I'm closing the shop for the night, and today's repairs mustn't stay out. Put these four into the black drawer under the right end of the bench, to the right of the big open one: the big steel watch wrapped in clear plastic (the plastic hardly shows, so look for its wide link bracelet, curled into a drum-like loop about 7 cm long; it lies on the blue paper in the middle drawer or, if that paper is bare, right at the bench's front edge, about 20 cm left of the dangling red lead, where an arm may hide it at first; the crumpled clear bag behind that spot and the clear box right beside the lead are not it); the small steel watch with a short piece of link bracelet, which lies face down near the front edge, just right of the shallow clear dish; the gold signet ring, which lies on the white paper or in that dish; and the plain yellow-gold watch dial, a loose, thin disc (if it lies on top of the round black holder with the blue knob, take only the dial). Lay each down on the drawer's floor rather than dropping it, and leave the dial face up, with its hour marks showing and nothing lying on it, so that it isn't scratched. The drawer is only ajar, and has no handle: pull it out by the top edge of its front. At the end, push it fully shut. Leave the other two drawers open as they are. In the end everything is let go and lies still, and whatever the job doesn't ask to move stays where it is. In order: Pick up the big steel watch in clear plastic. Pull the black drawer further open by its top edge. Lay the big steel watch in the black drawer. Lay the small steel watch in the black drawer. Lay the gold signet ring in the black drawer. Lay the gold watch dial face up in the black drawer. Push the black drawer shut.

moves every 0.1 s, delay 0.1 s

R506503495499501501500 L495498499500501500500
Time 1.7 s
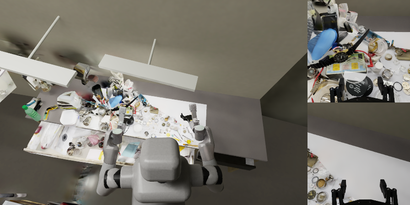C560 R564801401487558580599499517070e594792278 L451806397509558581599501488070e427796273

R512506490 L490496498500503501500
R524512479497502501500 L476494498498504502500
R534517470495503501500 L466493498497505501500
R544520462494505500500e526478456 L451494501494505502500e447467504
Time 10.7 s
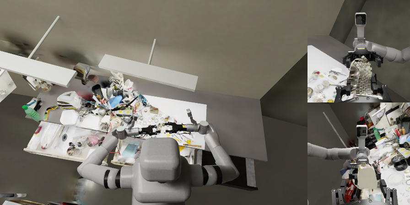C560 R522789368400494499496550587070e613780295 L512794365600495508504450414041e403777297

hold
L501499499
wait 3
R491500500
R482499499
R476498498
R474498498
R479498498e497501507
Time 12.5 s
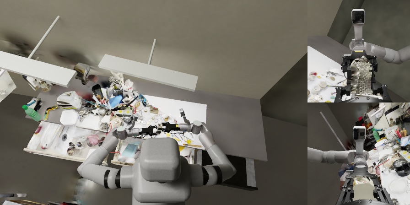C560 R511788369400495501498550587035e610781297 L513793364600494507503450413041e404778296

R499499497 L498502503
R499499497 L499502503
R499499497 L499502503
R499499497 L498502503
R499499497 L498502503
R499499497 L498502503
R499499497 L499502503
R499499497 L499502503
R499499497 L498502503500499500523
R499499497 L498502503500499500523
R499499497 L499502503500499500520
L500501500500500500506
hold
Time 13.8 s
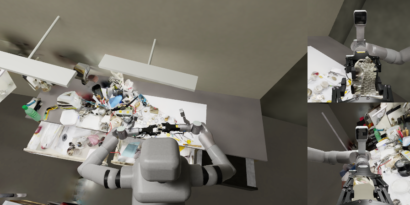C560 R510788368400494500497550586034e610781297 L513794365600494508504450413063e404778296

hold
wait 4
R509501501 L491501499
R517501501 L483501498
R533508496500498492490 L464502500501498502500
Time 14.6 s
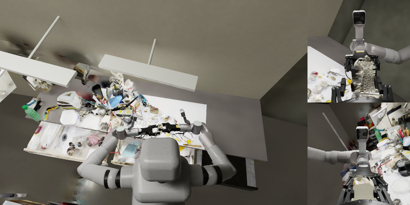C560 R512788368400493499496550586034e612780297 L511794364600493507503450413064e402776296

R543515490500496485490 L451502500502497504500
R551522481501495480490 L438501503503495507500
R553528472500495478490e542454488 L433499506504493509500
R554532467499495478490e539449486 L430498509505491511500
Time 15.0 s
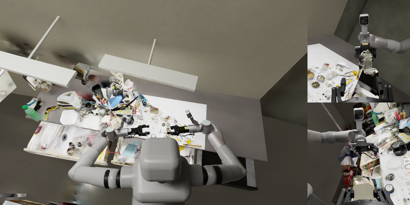C560 R528794361401513494502551586034e623770294 L490794365599499512510454412064e394767290

R553534465499494477490 L431497509506491511500
R553535464500494477490 L431496509507490511505
R552534464500494478490 L430497510507489512505
R553534465499495478490 L430497509506489513500
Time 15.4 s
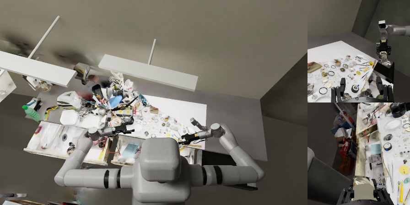C560 R549807347411543486511550586034e635751288 L463792370596511526528466410066e386752283

R554533466500495478490 L431497509506489513500
R555534467500495477490 L430497508507489513500
R555534467499495477490 L430497508507488512500
R556533468500494477490 L432497507506489511500
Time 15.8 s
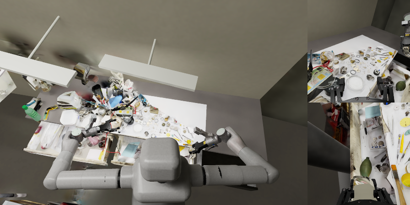C560 R569821334429568481520546587034e640732285 L435790375588522543547482414068e382737279

R556533470500494478490 L435498506505490511500
R557532472500495478490 L445498505504491509500
R557532474500495478490 L455497504503493507500
R558532476501495479490 L470499502502495505500
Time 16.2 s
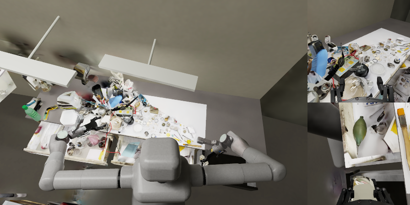C560 R592835323456587477527537589034e640720287 L411788379578529556560496420068e382729278

R557532478501496480490 L479498503502496504500
R559533479501497480490 L490499501
R558533482502497481490 L496500500
R558534483502497482490
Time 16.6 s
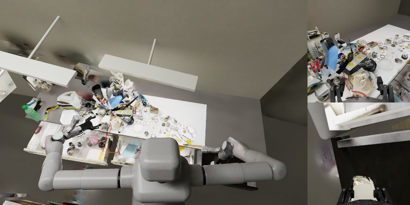C560 R615848314485596477531527591034e640720287 L404788380574531560563500422068e382727278

R557535484501497483490
R557536486502497483490
R556536488503497484490
R555536488503498485490
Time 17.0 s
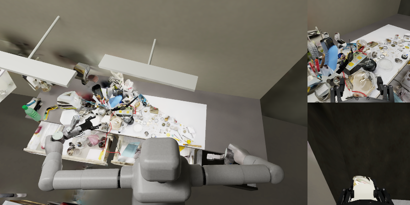C560 R639862309511597480531515594034e640729284 L404788380574531560563500422068e382727278

R554536490503498485490
R547533492503498487490
R539530494504499489490
R526527497504499491490
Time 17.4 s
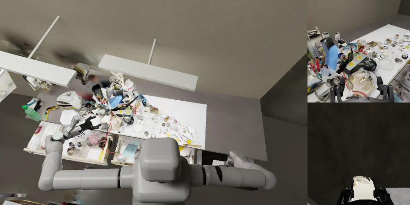C560 R660875305531594485530505595034e638742280 L404788380574531560563500422068e382727278

R515524497502499493490
R505519500501500497490
R501515502
R501507503
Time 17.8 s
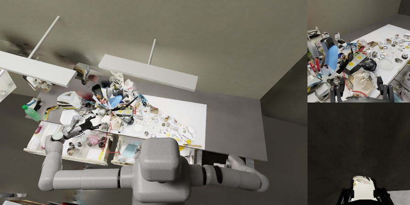C560 R665884303539591487530501596034e635752278 L404788380574531560563500422068e382727278

R501502501
R502500500
hold
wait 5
R500501500
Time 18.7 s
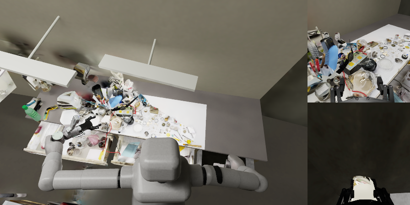C560 R666885304539591488530500596034e634754278 L404788380574531560563500422068e382727278

R500502500
R500503500
R500503500
R500503500
R500503500
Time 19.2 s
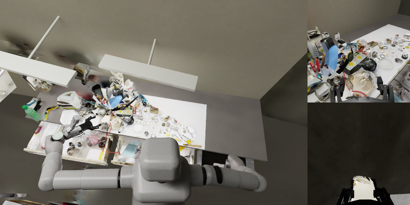C560 R666886304539591488529500596034e634755278 L404788380574531560563500422068e382727278

R500503500
R500500500
R500500500
hold
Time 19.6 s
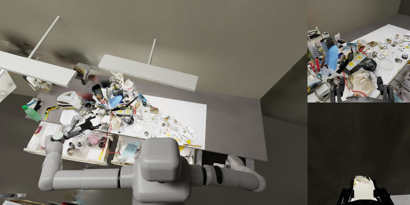C560 R666887304539591488530500596034e633755278 L403788380574531560563500422068e382727278

hold
R500500500500500500521
R500500500500500500521
R500500500500500500517
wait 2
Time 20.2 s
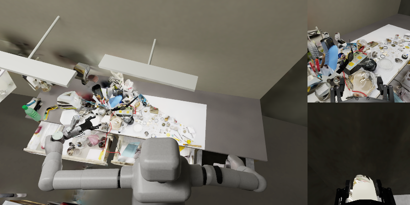C560 R666887304539591488529500596053e634755278 L403788380574531560563500422068e382727278

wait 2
R497494501
R494487502
R485474503502503501500
R477464504504506502500
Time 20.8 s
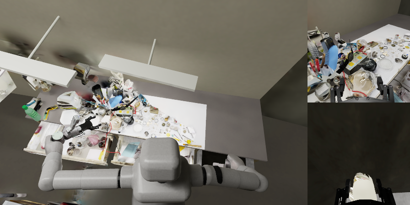C560 R663883305538592488531500595053e635751279 L403788380574531560563500422068e382727278

R464460504505507503500
R453461503505508504500
R445465502504508506500
R443468503504507507500
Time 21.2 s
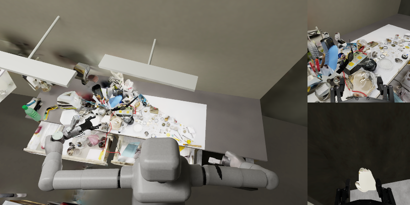C560 R647869307532594491544494590053e639737280 L403788380574531560563500422068e382727278

R442470505504507507500
R441472506503507507500
R439473509503507508500
R438473512504507509500
